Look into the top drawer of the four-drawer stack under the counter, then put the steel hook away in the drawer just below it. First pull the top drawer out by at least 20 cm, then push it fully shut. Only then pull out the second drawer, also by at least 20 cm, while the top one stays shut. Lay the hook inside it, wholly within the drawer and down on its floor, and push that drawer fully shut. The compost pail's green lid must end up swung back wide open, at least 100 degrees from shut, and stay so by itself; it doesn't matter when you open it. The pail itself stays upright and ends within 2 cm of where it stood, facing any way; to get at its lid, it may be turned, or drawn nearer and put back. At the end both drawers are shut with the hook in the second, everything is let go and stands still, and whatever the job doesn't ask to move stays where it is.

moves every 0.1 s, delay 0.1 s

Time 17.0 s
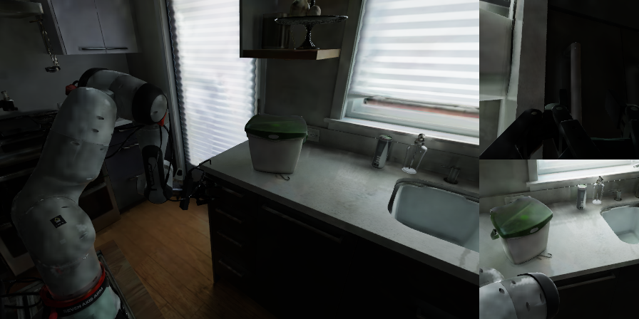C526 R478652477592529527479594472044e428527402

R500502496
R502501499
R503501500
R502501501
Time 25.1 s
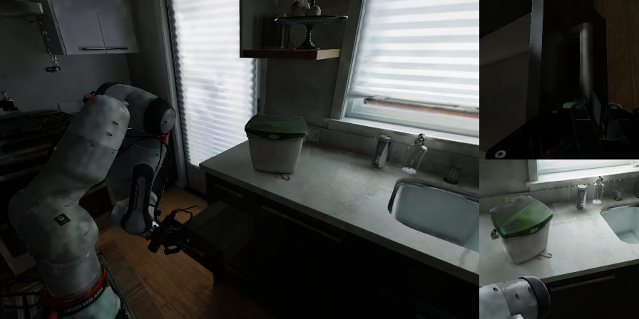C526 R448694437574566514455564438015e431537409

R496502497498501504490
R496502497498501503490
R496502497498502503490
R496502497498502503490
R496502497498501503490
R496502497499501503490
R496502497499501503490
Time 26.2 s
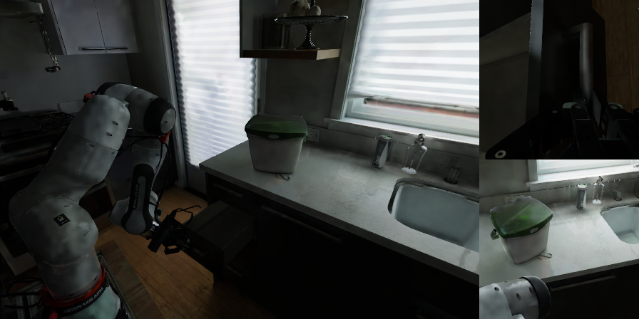C526 R447695437573567513454563437019e431537409

R498500497499501501518
R500498497500501500508
R500498497
R500498497
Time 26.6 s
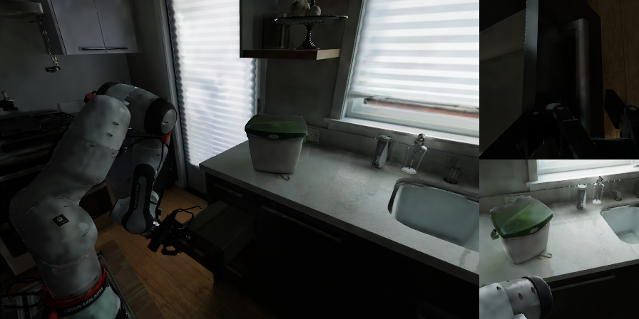C526 R447695437572569513452561437042e432537409

R499498497
R499498497
R500498497
R501498498
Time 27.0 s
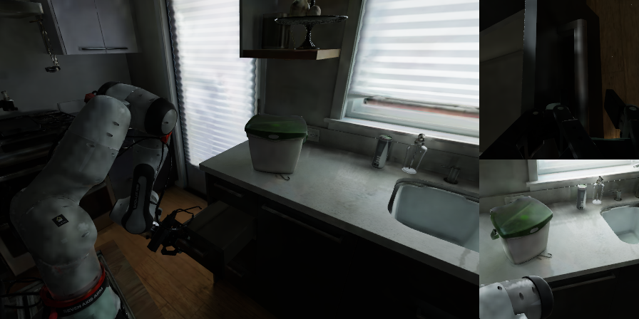C526 R446695436572569512452561437042e432537408

R501498499
R496486492
R490473485
R493454483500502503506
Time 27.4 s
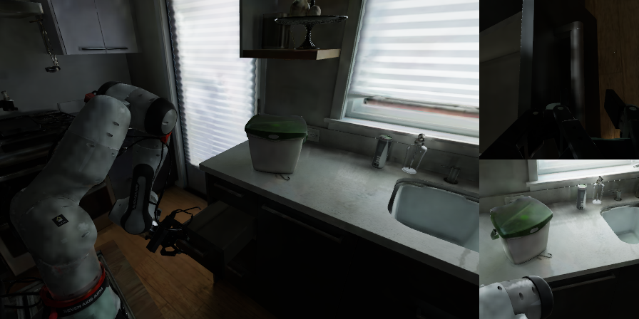C526 R445695435572569511451561437042e432536407

R500437484500504506506
R521429495499507513500
R539425505498509517500
R536442507500506513500
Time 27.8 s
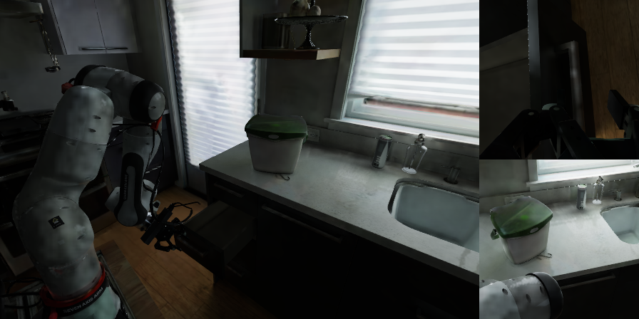C526 R446681431564577502440552439048e427522395

R540444511500506515500
R538448510499508518500
R540447514498509520500
R535455518501506515500
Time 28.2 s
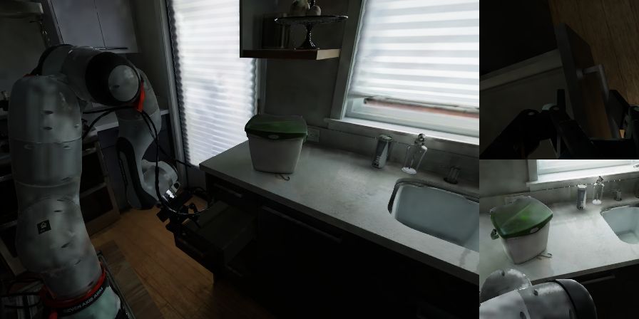C526 R458666433549587492425537445048e422511379

R536455520502505514500
R525467516502503510500
R531463518502505513500
R525470517502503509500
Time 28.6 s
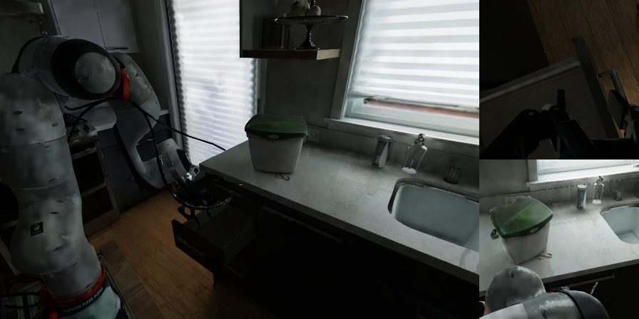C526 R467656436535593488416525451048e418508372

R535460519501505513500
R544452520502505512500
R552442524505504512500
R558437526508502509500
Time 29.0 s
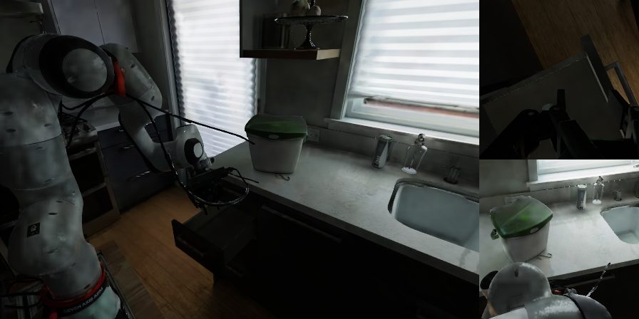C526 R475647440522597487411514457048e417507370

R559437525510501508500
R561441525512500507500
R563445526513500507500
R559458525512500507500
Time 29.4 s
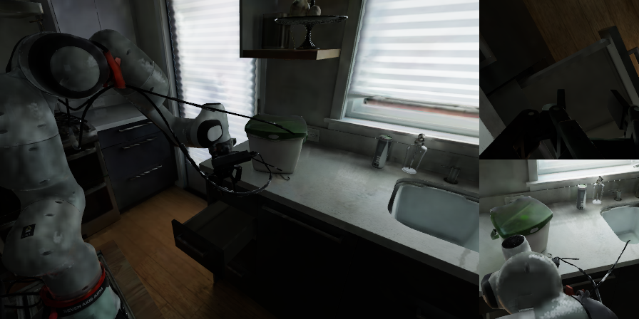C526 R491629446512599497409510460048e418507368

R555470525511500507500
R552481525511500507500
R542490521509500506500
R543495521509501506500
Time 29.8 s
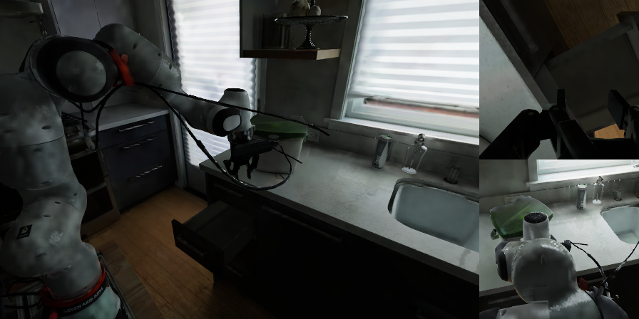C526 R505619452506599509408509463048e423508368

R546497522510501507500
R551496524511501507500
R545497520509500506500
R547499520509500506500
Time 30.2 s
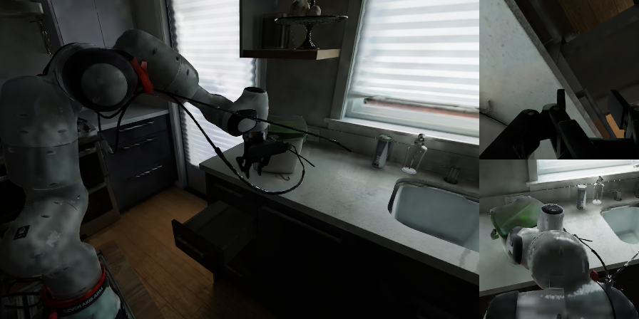C526 R517617457500598520407507465048e433513370

R548500522510500506500
R552500524511501507500
R545501520509501505500
R546502520510500506500
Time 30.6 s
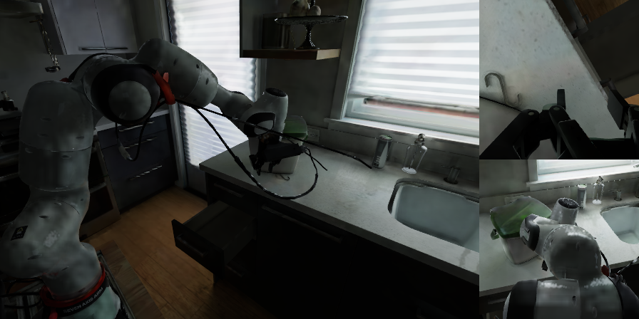C526 R527617462495596528406505467048e442518371

R548503522511500506500
R552502524512500507500
R545502520510500505500
R543509524509500505500
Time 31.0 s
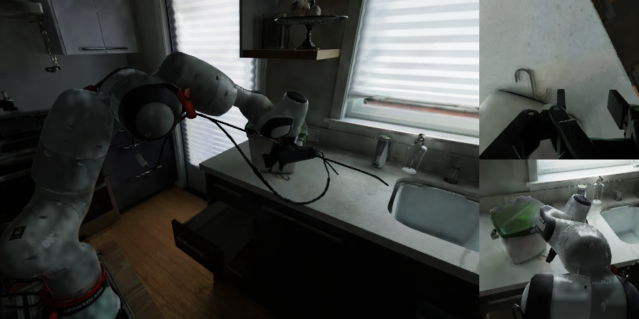C526 R538617466490592537405503468048e451526373

R538514528509500505500
R536516530508500505500
R533517528507500504500
R525518524505500502500
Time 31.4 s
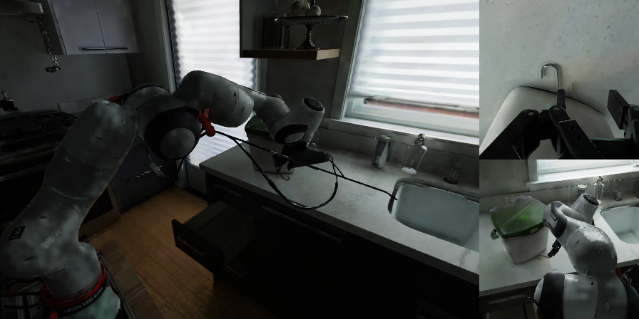C526 R548620473485588545405500469048e461537375

R518518521503500501500
R511516519
R507514516
R506512513
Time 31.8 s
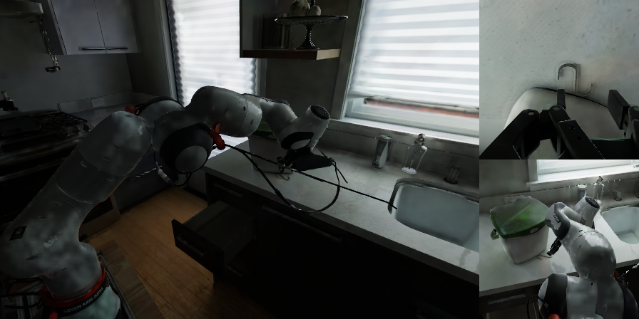C526 R551624477484586548405500469048e465544378

R506512510
R507513509
R507514508
R507513507
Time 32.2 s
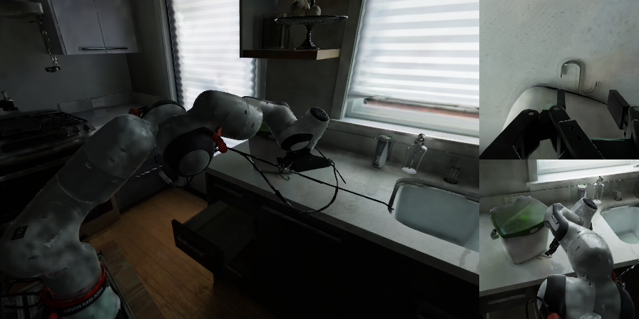C526 R551625480484586549405500469048e465546379

R506511505
R506509503
R507507502
R507507501
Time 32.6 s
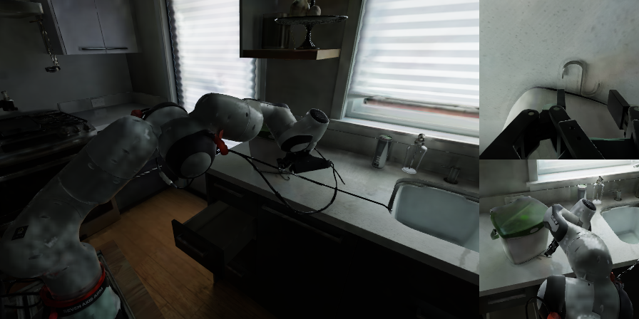C526 R551627481483586549405500468048e466548380

R506507501
R505507500
R504506499
R503504499
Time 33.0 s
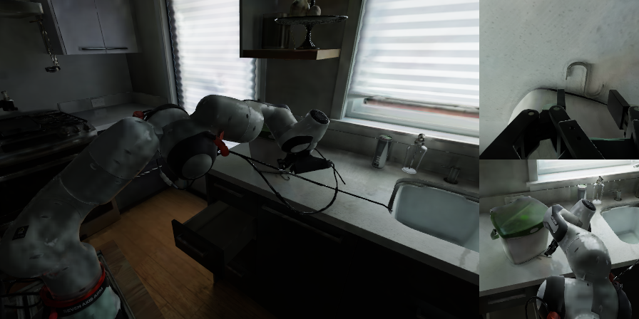C526 R552628482484586549405500468048e466549381

R502501498
hold
R500499498
hold
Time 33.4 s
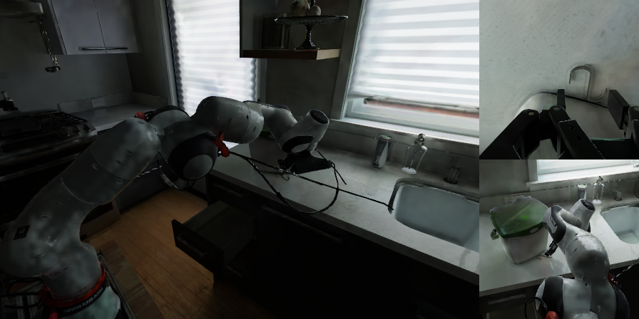C526 R552628482485587547405500469048e466550382

hold
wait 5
R499504503500497500500
R500508506500494500500
R501511507501494500500
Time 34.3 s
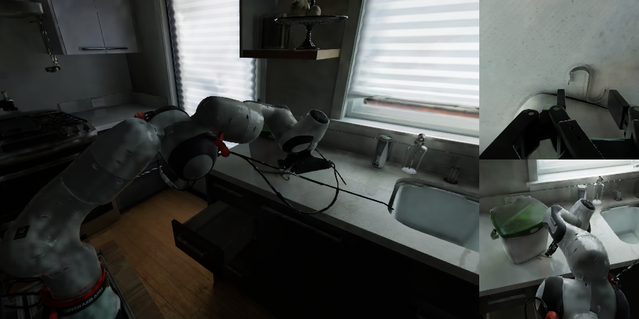C526 R552629481483587546405499468048e467551382

R503513508502495499500
R504514506502496499500
R504513505502497499500
R504510504502497499500
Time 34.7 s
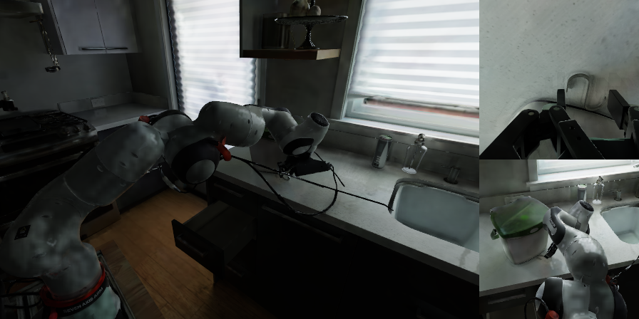C526 R551633482482587545406498466048e467554383

R504508504502497498500
R504507504502498498500
R504506504502498498500
R504507505502498498500
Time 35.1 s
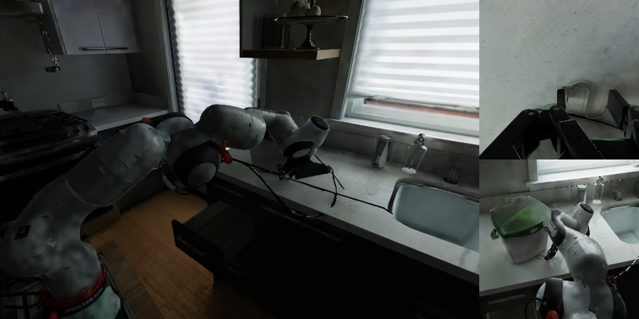C526 R551635482481587545406497465048e468555383

R505507505502498498500
R505508505502498498500
R505509504502498498500
R504506504502498498494
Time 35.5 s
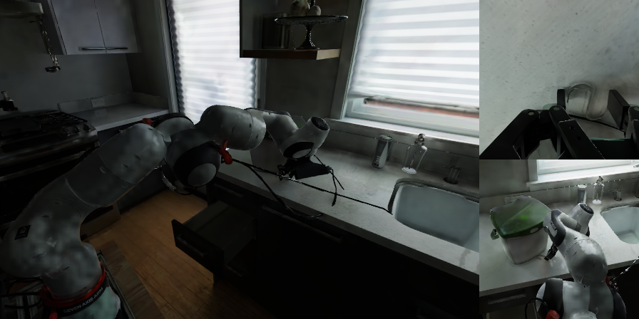C526 R551635482481587545406497465048e468555383

R504504504502498498494
R504504504502498498460
R503504504502498498460
R503505504502498498461
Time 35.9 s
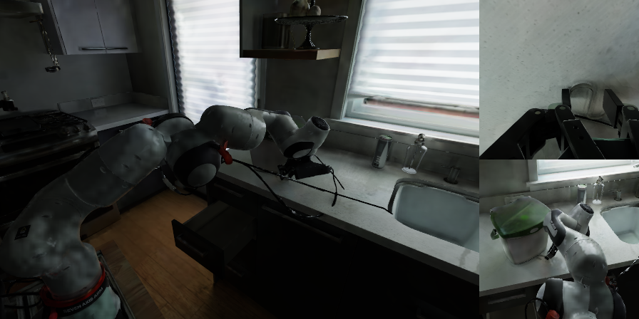C526 R552635482481587546406498466034e468556383

R502505504502498498471
R502505503502498498476
R502505503502498498476
R502505503502498498476
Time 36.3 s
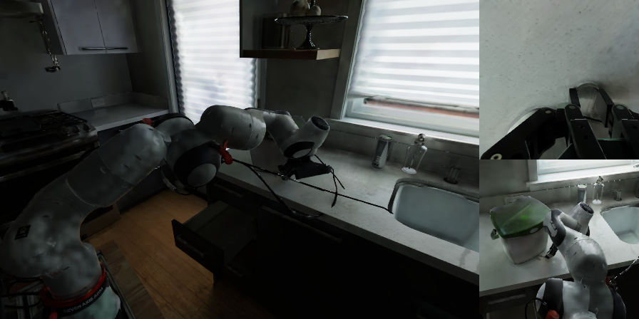C526 R552635482481587546406499465024e468556384

R502505503
R502506503
R502506502
R501506502
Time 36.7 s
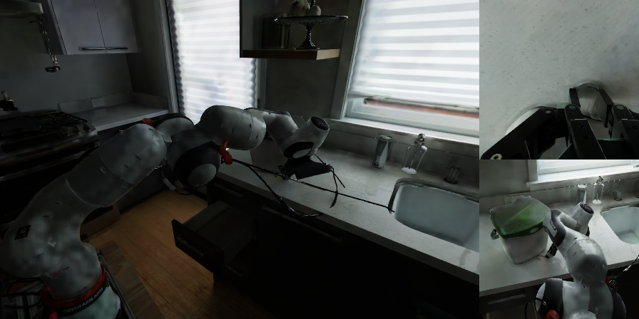C526 R552635483482587546407500463024e468556384

R502497498
R503488493
R507472483
R510457473
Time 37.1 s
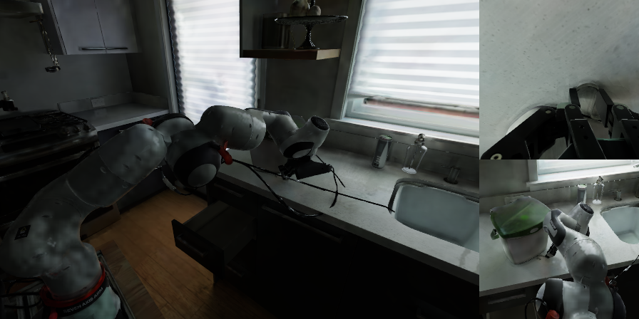C526 R553635482483587547407501463024e468555383

R508457475
R500462481
R493470490
R490476496500499503490
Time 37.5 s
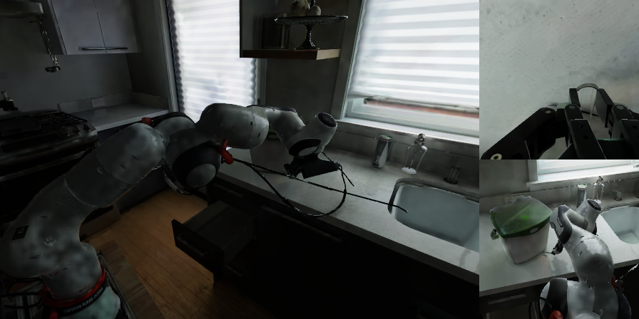C526 R558630477485587547406503465024e469554381

R489479497499499503490
R490480496499499503490
R492481496
R495485497
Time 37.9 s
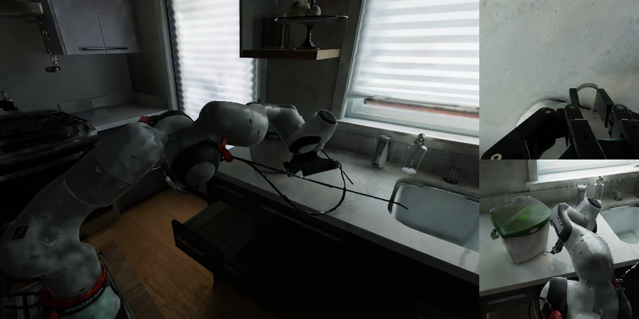C526 R556627477483587547407501463024e468553381

R497492497
R498499498
R499504499
R499505499
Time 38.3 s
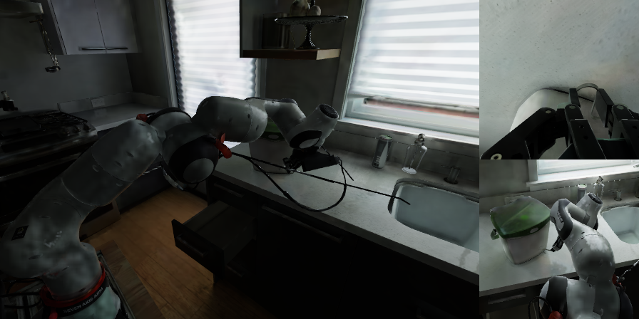C526 R555623476482587547407501463024e468551380

R499504500
R500502501
hold
R502500501
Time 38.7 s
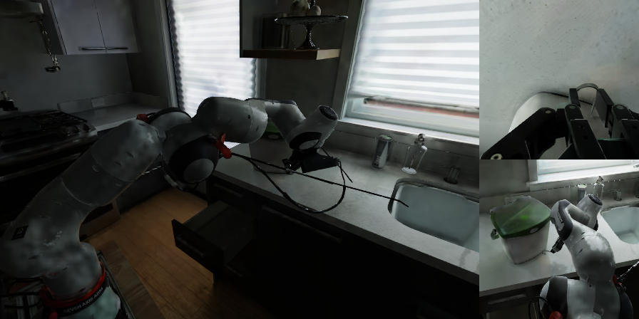C526 R555624476481587546407499464024e467550380

R502499501
R502499501
R502499501
R487499499500499498490
R472499497498498497490
R471499495498498498490
R462498491497497497490
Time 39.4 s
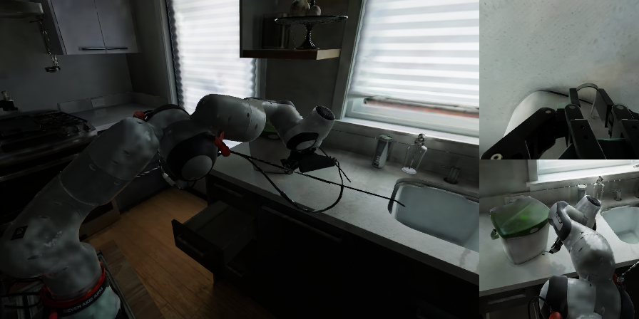C526 R551625477482587546407500464024e465546379

R457497487496497496490
R451498484496496496490
R459498485496496496490
R458497484496496496490
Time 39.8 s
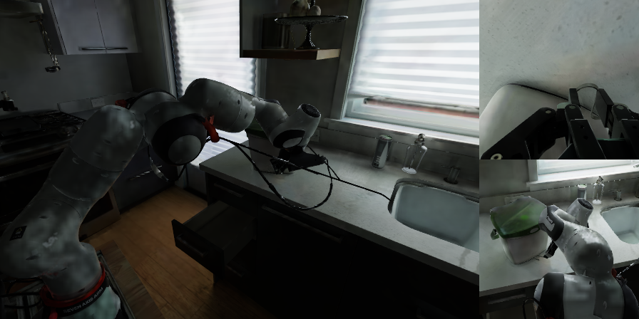C526 R540624476483589543407501462024e459536376

R456497484497496495490
R452497485497495495490
R461496487497496495490
R460495487497495495490
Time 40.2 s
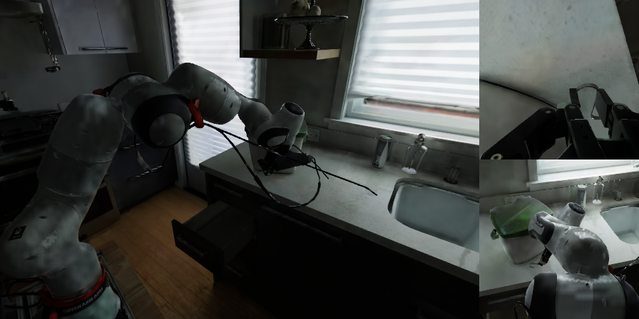C526 R529625474485590540408502460024e453528374

R459494487497495495490
R455494488497495494490
R464494490498496495490
R463493490498496494490
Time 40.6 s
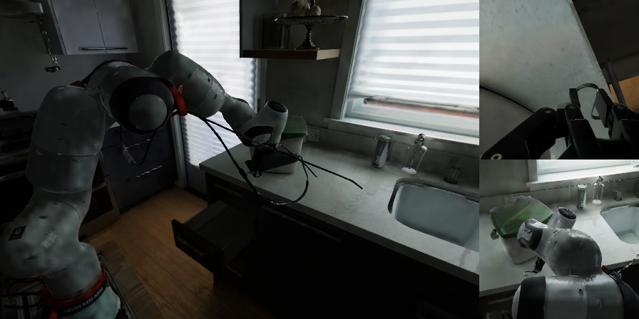C526 R515625471486593535410503457024e444519372

R461492490498496494490
R456492491498495494490
R465491494498496495490
R464490494498496494490
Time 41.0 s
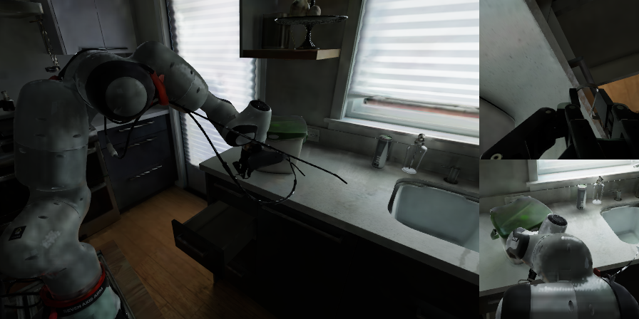C526 R503625468488594532411504455024e435514371

R463490495498496494490
R458490495498496494490
R466490497499496495490
R465493497498496494490
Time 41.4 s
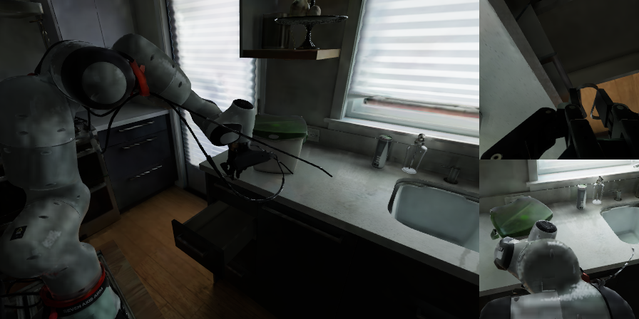C526 R493625466490595529412505452024e427510370

R464497497498496493490
R459500498497496493490
R468498500498497494490
R475507501498497493490
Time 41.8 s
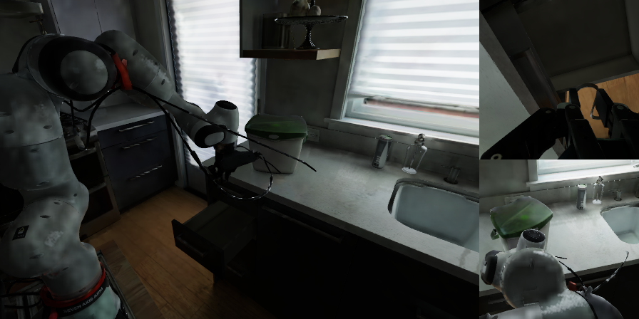C526 R482628463492596525414507449024e419507369

R482517502497496492490
R483527503496495492490
R488521506497496493490
R494525510499496494490
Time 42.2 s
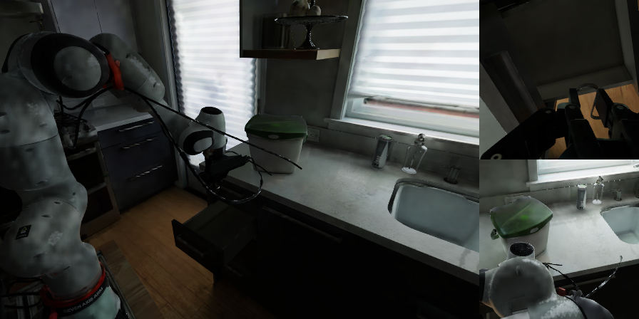C526 R474634460498598521416509446024e416507369

R500530513499496494490
R503538514498495494490
R504532516499496496490
R505535517499496496490
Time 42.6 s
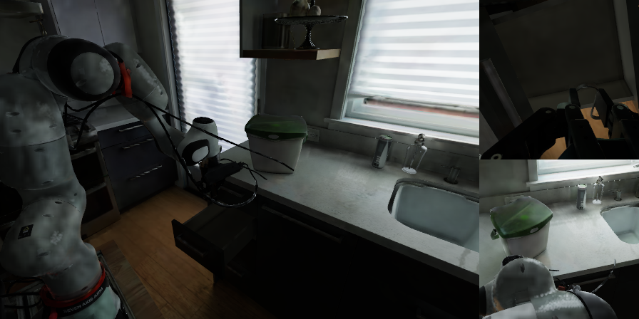C526 R472646459503599517419512443024e422509372

R507537517499496496490
R507542517499495495490
R507533517500496496490
R508536518499496496490
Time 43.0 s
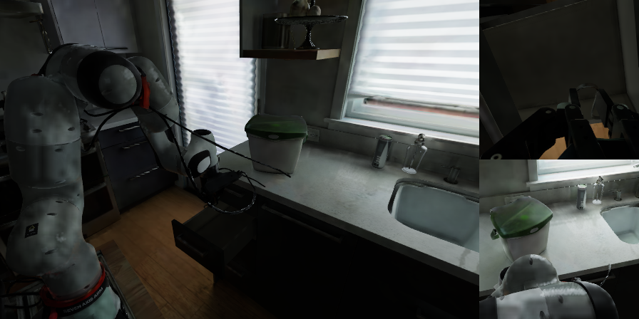C526 R472656458505599515421513440024e428513376

R510538518498496495490
R511543519498495494490
R510535520499496495490
R510539520499496495490
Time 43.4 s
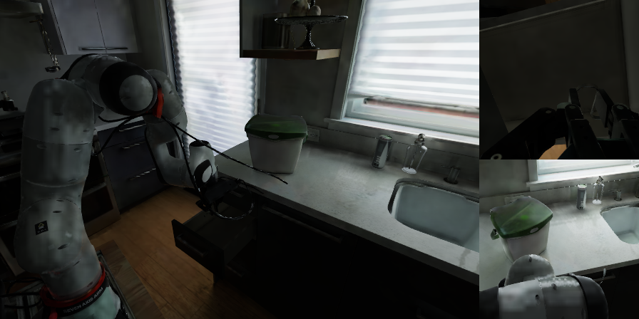C526 R471667458508599513423515438024e433518383

R512542519498496494490
R513547519498496493490
R512539518498496494490
R512541519499496496490
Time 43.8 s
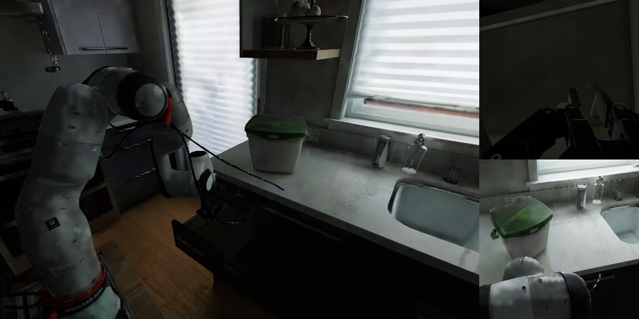C526 R471680459512599511425516436024e436525393

R513544519500497496490
R515547518500497496490
R514549517500497497490
R513548518500497497490
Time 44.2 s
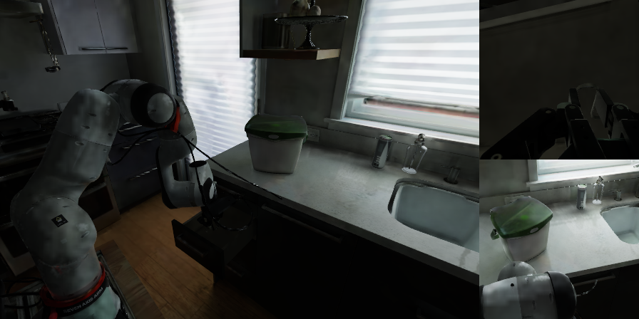C526 R471689459512599510425516436024e437532400

R512544518500497497490
R512540517500497497490
R512535515500497496490
R513531514500497496490
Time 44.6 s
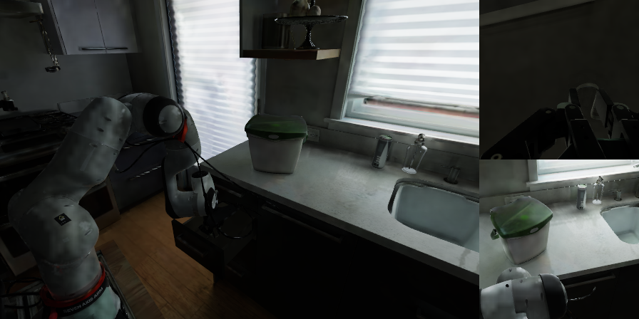C526 R472701460512599510425515436024e439541407

R514527512500496496490
R514524512500496497490
R513518512500496497490
R512512512500497497490
